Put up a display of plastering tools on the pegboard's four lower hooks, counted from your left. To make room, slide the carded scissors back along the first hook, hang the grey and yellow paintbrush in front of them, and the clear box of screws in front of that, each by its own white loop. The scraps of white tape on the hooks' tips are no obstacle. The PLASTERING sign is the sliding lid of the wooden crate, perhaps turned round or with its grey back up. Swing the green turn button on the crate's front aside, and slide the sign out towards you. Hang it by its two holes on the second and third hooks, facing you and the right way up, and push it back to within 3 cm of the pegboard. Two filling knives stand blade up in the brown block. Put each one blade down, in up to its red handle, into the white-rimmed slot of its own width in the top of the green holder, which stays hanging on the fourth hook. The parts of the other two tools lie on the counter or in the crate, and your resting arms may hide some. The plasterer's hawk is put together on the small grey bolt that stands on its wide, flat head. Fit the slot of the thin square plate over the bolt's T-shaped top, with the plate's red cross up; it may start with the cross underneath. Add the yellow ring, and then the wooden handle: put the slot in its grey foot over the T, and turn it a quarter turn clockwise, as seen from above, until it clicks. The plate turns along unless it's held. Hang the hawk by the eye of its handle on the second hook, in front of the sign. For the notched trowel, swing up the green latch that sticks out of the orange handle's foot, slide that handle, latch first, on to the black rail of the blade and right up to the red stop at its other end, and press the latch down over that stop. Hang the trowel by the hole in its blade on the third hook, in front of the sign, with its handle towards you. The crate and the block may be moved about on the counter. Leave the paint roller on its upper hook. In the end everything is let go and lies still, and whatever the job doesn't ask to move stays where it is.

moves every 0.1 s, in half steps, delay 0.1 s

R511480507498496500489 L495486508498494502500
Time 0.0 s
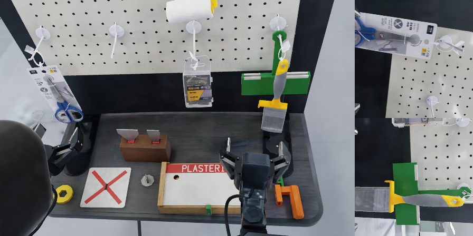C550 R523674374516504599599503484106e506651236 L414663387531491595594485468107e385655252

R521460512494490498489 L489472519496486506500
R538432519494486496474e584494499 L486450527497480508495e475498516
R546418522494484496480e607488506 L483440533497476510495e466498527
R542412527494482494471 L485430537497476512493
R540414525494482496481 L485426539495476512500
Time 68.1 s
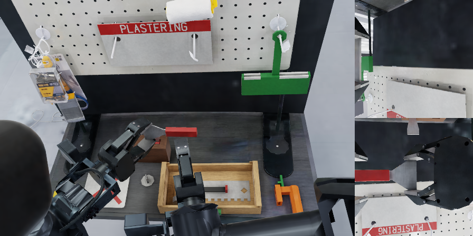C550 R482665362488499599503400499050e549620290 L465666377565501576502400499060e375652269

R498506496
R498504498
R498504498
R498504498
R500504498
R500504498
R500504498
R500504498
R500504498
hold
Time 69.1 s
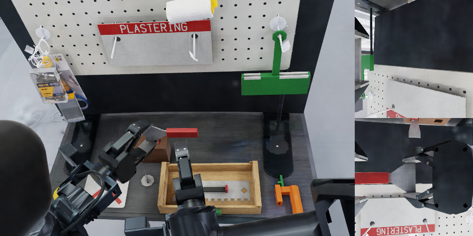C550 R482666362488499599500400499050e548620291 L465666376565500576500400500060e375652269

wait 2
R496502520
R495500539
R497496532
R498494530
R496496530
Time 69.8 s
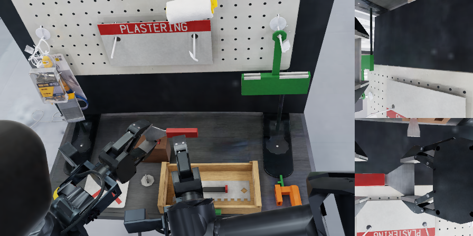C550 R481667366487500599500400500050e547620292 L465666376565500576500400500060e375652269

R498494530
R500494520
R499496518
R497496518
R499496518
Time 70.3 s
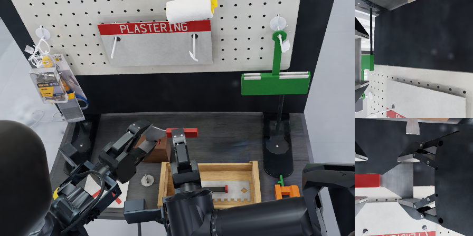C550 R481667371487500599500400500050e545619295 L465666376565500576500400500060e375652269

R499494518
R500494520
R497494516
R501496510500500498460
R500496506500500498460
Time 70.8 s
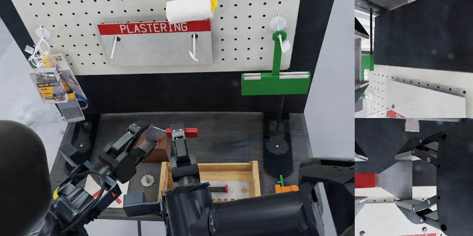C550 R480667375487500599500400500044e544618296 L465666376565500576500400500060e375652269

R500496504500500500470
R500498502500500500489
R502498502500500500488
R502498502500500500488
hold
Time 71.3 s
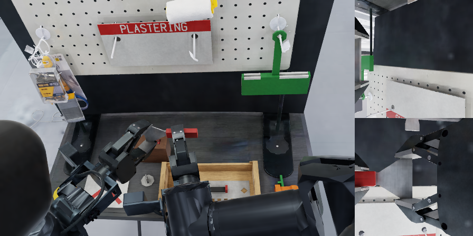C550 R480666375487500599499400500021e544618296 L465666376565500576500400500060e375652269

hold
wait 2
L500500500502500500521
L500500500502500500521
L500502500500500502517
L500504498
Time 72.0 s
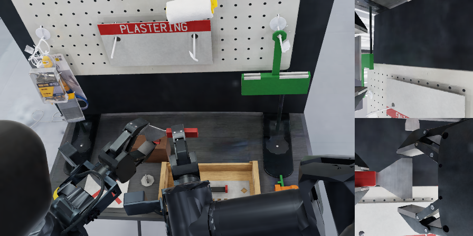C550 R480666375487500599500400500021e544618296 L465665376565499576499400499075e375652269

R520488502500494496490 L484502481
R542478505497488490490 L469504464498502502500
R563468507497482486490 L474502474498510502500e451488494
R565464507497480486490 L487496491498518502500
R563468507497484488490 L496486504500518502500
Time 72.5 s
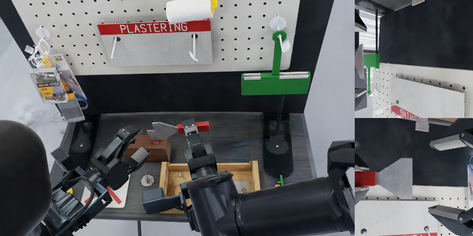C550 R488663376478504597493400503021e553607295 L462665371569500573499400500079e369651268

R561468505497484488490 L503482516502518502500
R563466505497480486490 L510484523500518502500
R573464506499482486490 L510482531502518502500
R549476506499490490490e533462465 L508488521502512502500
R549478508499492488490 L504492520500510502500
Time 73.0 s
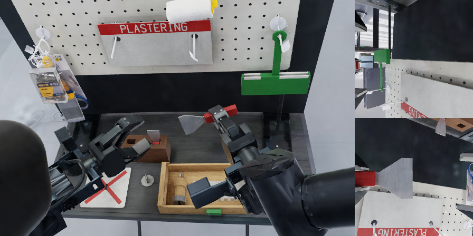C550 R502656377464510593484401504021e566590289 L465661374579499561499400500079e366647276

R553472506499488484490 L509494513500512502500
R575464512500490480490 L508490519500512504500
R549474508501494488490 L503492514500506502500
R549474510503498482490 L499498510
R553472510504498474490 L498504502
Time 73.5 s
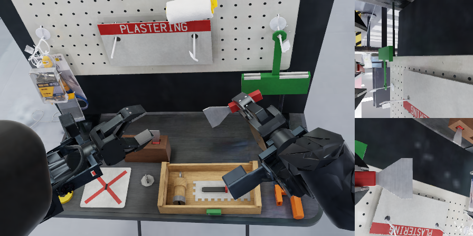C550 R516650378458517589469405503021e573581279 L467658377584500554500400500079e366645284

R555472512504502478490 L498504502
R547474510506506475490 L500504502
R545474511509508467490e510496473 L498504502
R547470510511512465490e508498475 L498504502
R547472512509514467490 L498504502
